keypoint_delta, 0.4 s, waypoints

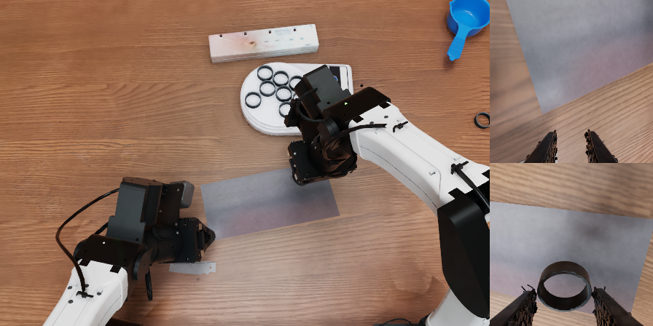R 95 840 273, -24 97 -4, 93 24 26, 31. L -82 842 161, 54 81 24, 84 -54 -6, 16. Camera 901, -1 94 33, 100 1 0

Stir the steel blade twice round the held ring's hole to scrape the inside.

R509483496461472514400468492 L508483499464536458452518504
